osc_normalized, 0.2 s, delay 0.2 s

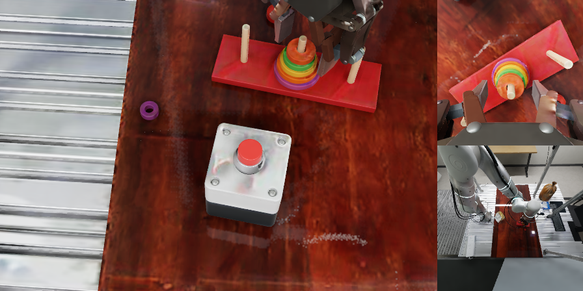R 530 -108 49, 0 0 -100, 75 -66 0, 54. Camera 597 267 552, 3 -45 -89, -100 -7 0

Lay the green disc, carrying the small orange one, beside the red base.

[0.000, 0.000, 0.000, 0.000, 0.000, 0.000, 0.72]
